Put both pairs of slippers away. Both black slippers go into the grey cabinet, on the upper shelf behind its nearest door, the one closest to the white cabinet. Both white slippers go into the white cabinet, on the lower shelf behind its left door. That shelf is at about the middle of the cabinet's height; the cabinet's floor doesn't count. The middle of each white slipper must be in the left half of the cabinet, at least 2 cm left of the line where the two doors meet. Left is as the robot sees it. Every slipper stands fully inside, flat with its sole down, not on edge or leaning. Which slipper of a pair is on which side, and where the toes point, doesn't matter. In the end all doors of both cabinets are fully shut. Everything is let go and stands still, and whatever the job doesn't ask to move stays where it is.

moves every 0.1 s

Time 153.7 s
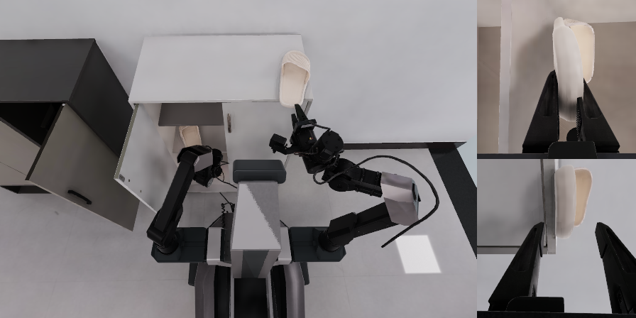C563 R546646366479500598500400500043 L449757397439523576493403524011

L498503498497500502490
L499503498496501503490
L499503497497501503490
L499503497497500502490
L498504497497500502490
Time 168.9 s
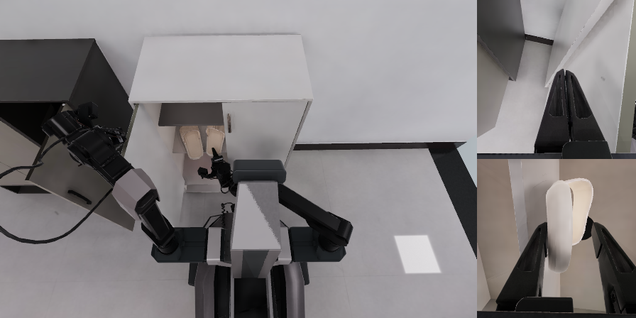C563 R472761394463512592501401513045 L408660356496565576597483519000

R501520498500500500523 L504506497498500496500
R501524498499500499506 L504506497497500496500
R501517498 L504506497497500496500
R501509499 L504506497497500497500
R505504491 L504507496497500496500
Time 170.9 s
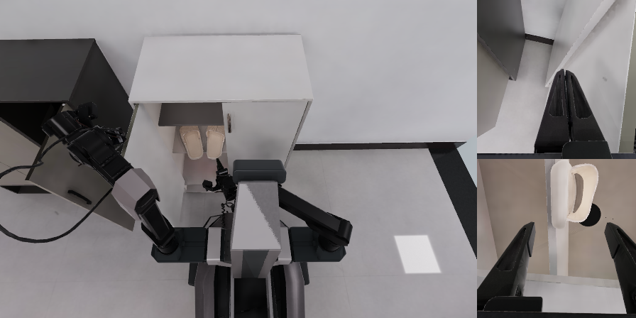C563 R477765380463512592501401513059 L407660356496565576597483519000

R500502499 L504506497497500496500
R500502499 L504506497497500496500
R500502499 L504506497497500497500
R501502499 L504507496497500496500
R501502499 L504507496497500496500
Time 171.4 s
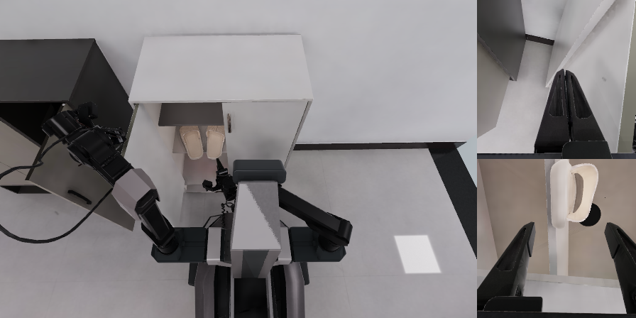C563 R478765380463512592501401513059 L408660356496565576597484519000

R500502499 L504507496497500496500
R500502499 L504507497498500496500
R500502499 L504507497498500496500
R500502499 L504506497497501496500
R500502499 L505505496497501497500
R500502499 L505505496498500496500
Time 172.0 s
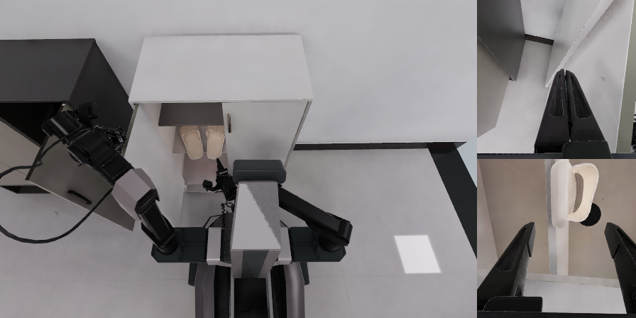C563 R478765380463512592501401513059 L408660356496565576597483519000

L504507497498500496500
L504507497497500496500
L504506497497500496500
L504506497498500496500
L504507496497500497500
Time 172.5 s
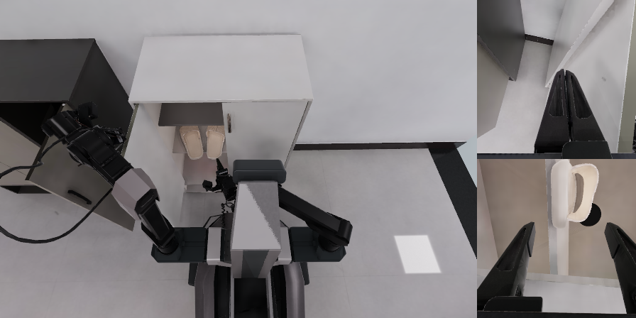C563 R478766380463512592501401513059 L408660356496565576597483519000

L504507496497500496500
L504506497497500496500
L504506497497500496500
L504506496498500497500
L504507496497500496500
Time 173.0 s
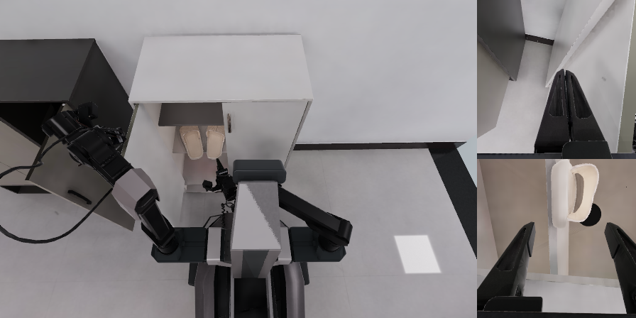C563 R478766380463512592501401513059 L408660356496565576597483519000

L504507497497500496500
L504506497498500496500
L504507496498500496500
L504507497497500496500
L504506497497500497500
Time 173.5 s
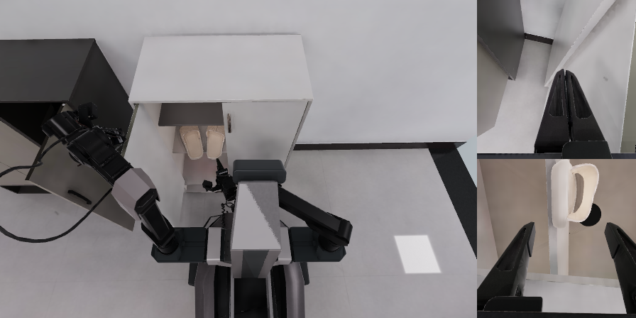C563 R478766380463512592501401513059 L407660356496565576597483519000

L504506497497500497500
L504506496498500496500
L504506496498500496500
L504506497497500496500
L504506497497500497500
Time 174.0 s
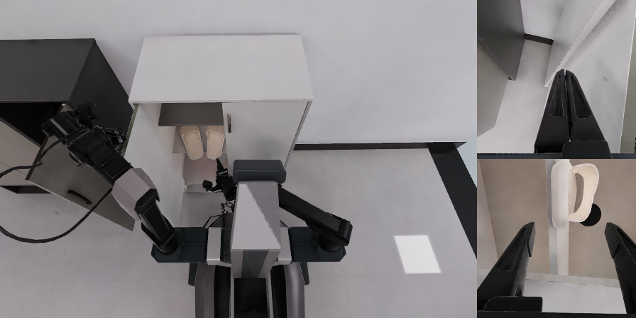C563 R478766380463512592501401513059 L407660356496565576597483519000

L504505497498500497500
L504506496497500496500
L504506497497500496500
R505492488499501499500 L513506497497500497500
R510485476497501499500 L522507496497501497500
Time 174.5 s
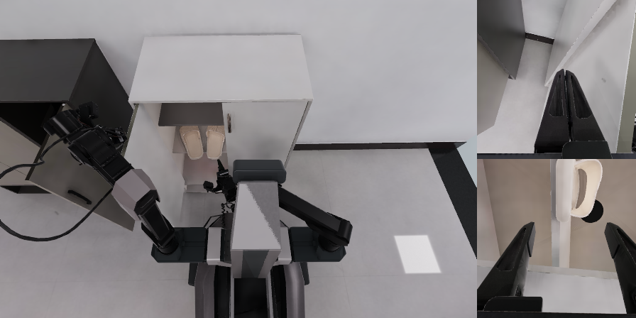C563 R480766378465515592499401515059 L409660356495565576596483521000

R506483479 L521506496498502498500
R506477480498499501500 L518505494499503498500
R511477477498501500500 L514507494498504497500
R514475471497500499500 L515508494497504497500
R505481479 L512507495497503497500
